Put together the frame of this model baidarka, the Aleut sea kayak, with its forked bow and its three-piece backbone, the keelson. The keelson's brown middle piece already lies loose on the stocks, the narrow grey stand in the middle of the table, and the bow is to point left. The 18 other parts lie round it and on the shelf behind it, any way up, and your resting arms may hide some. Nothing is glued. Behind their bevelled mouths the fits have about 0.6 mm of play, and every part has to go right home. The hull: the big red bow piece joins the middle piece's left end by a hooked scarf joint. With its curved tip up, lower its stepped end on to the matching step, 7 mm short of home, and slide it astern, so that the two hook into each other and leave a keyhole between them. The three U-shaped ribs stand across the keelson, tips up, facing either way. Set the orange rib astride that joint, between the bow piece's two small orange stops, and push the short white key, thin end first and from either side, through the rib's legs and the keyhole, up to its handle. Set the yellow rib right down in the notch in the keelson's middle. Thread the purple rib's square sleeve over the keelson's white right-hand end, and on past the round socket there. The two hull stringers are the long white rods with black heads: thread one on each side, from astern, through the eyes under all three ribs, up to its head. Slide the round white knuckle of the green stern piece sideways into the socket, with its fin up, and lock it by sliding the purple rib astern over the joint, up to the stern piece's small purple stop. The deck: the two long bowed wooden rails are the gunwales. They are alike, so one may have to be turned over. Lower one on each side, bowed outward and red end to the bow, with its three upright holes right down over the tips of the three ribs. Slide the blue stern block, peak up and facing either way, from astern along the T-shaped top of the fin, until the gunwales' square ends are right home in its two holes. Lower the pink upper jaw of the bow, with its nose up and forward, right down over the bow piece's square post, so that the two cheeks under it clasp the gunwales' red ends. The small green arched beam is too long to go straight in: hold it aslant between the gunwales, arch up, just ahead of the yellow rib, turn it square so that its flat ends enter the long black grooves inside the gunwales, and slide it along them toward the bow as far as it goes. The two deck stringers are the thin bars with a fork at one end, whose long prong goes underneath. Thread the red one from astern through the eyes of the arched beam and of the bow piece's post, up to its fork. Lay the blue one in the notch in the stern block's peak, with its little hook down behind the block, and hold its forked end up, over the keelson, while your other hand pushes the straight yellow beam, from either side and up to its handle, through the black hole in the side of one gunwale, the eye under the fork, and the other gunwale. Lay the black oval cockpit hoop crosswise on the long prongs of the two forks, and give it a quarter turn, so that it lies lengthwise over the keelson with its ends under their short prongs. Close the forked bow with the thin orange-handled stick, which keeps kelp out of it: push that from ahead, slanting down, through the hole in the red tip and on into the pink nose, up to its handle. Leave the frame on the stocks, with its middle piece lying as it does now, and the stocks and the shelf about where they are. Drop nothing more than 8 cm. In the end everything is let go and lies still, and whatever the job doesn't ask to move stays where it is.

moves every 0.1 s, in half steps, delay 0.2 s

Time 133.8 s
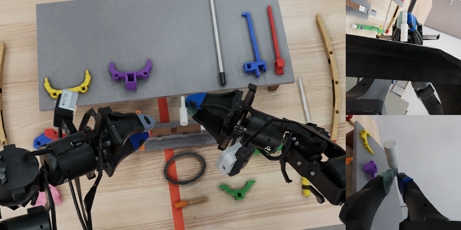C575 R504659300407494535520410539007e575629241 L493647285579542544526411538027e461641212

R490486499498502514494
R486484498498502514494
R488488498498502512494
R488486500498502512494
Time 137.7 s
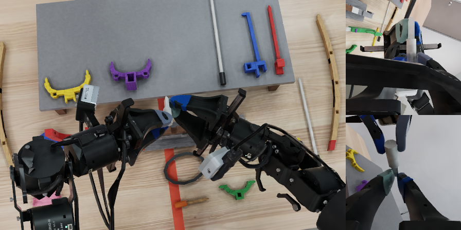C575 R498655298410480539537417542008e569633239 L500650289579541544524411539011e466642215

hold
hold
hold
hold
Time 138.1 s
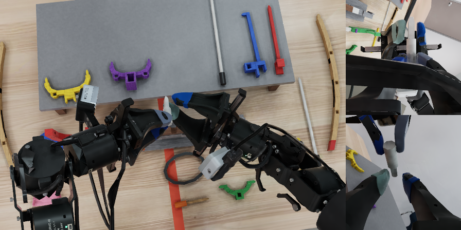C575 R498654298410479539537417542020e570632239 L500651289579542544524412540011e466642215

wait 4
R526506489
R551512476
R557520479484506498500
R543522483468508496500
R526516487464506499500 L478488487
R521516491466506500500 L453476474
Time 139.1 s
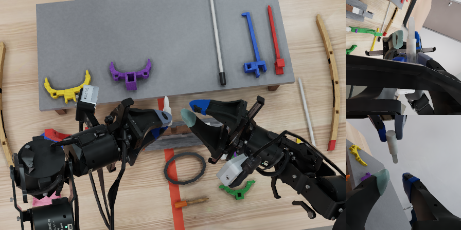C575 R506657296411482541538419546020e574631236 L500651289579542544524412540011e465642214

R513514494476506499500 L456480480
R513516494474506499500 L458498480504500519490
R517520494466506498500 L453508476506506531490
R521524495462506497500 L443524474507506539490
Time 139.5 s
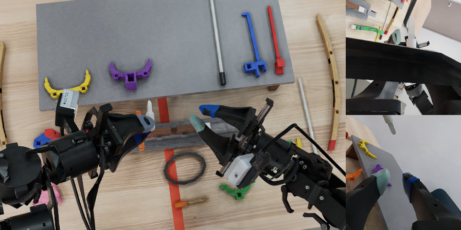C575 R509659295413491548540430560020e579629232 L493648286579543545526412539011e461641212

R521524495462508497500 L447536477507506539490
R519526494462508497500 L459546476507508539490
R517526492462506497500 L465552475507508539490
R519526492462506497500 L477558475505508539490
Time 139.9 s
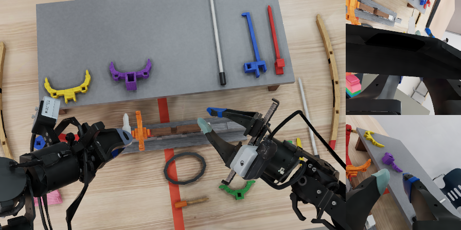C575 R513664294416505554543447573020e582627230 L483653281567560544549420534011e454639208

R519524494464508499500 L483560474505508539490
R519524492464508497500e508494485 L493560473505508539490e486488466
R517526492462506497500 L495562473505508539490e492490467
R519524494462508499500 L502562472505510537490
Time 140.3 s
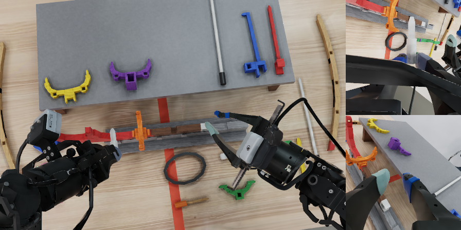C575 R517669294419520555547467582020e585625229 L478664277549575544571436529011e451637202

R519524494462508497500 L506562472505510537490
R517524492462506497500 L510562473505510537490
R517524492464506497500 L516562474504508535490
R511514495478504497500 L523562475504508535490
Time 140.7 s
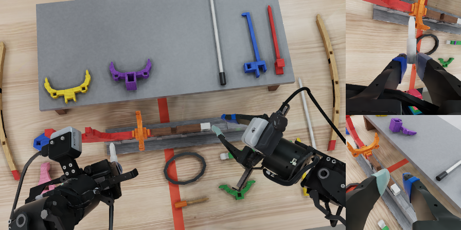C575 R520674293422535552552490585020e586624228 L476677273528584546588458522011e451636197

R504504497494500499500 L531558478504508535490e548510488
L524536483499506520490e546508490
L530528488494502513490
L525526495495502520490
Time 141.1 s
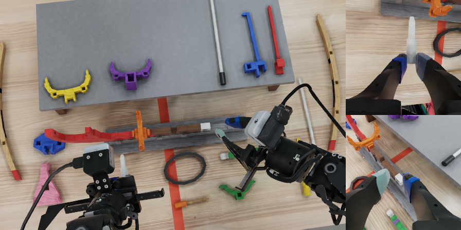C575 R522676292424542549554500584020e586623228 L480688269509587548597481516011e456637195

L537526497494502515490
L522516501497502510490e535506507
L511512509501502506490e532504504
L506510513503502506490
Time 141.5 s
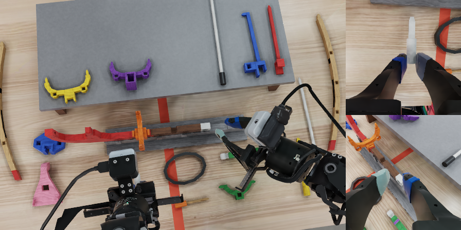C575 R522676292424542549554500584020e586623228 L485692268499589546599493515011e463639196

L504512513503502506490
L506508517505502505490
L506506517505504505490
L504506515505504507490
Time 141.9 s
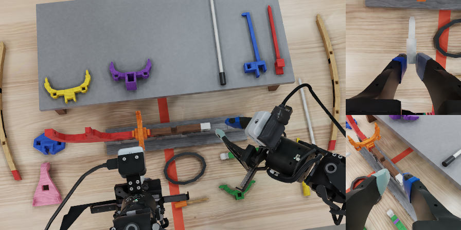C575 R522676292424542549554500584020e586623228 L486695270496588547599497514011e467639197

L504504515505502507490
L505502509
L501500506
L499498504
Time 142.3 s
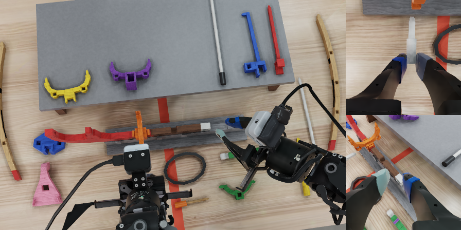C575 R522676292424542549554500584020e586623228 L487696272494587549599500512011e468640199

L499498504
hold
L499498504
hold
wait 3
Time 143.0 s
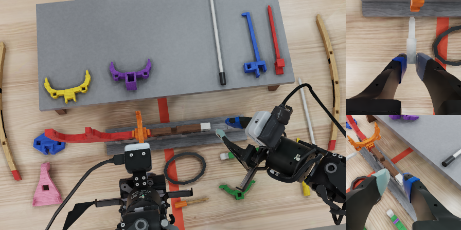C575 R522676292424542549554500584020e586623228 L487696272493586550599500512011e468640199

L499500508
L498500516
L500500518500500498490
L500500516
L500502512
L500500512
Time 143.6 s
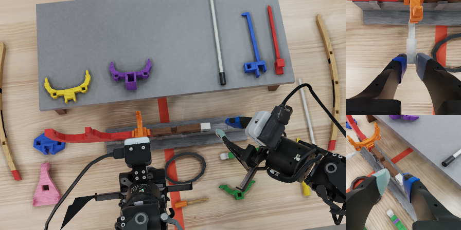C575 R522676292424542549554500584020e586623228 L487696275493586551599500513011e468640201

L500502512498502498490
L500500512
L499502506
hold
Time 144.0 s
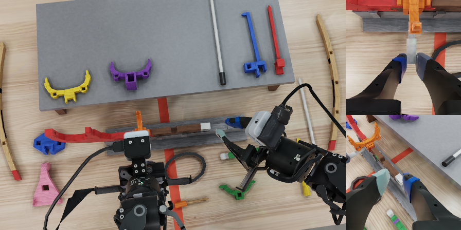C575 R522676292424542549554500584020e586623228 L487695278494586551599500512011e468641204

hold
hold
hold
L499500504500500498508
L499500510
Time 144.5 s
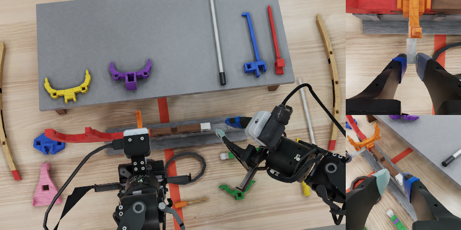C575 R522676292424542549554500584020e586623228 L487696279494586551599499512011e468641204

L498500512
L498500514
L500500514
L498498512
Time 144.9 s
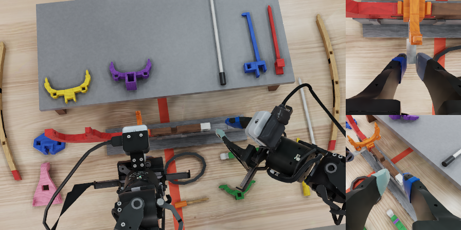C575 R522676292424542549554500584020e586623228 L486696280495586551599499512011e468641206

L499500510
L498500512
L499500510
L498500512498500500500
